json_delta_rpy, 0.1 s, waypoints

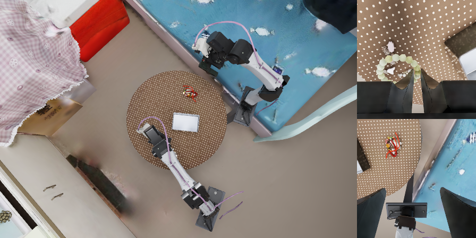R 279 -354 307, 48 2 -88, 1 -100 -1, 87. L 366 57 90, 21 -20 -96, -28 -95 14, 11. Camera 272 69 1405, 5 -11 -99, -93 -36 -1

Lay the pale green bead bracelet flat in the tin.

{"right": {"position": {"x": 0.0, "y": 0.1, "z": 0.1}}, "left": {"position": {"x": -31.3, "y": -56.9, "z": 34.8}, "rotation": {"roll": -0.9, "pitch": 2.7, "yaw": 13.4}, "grip": 0.00}}
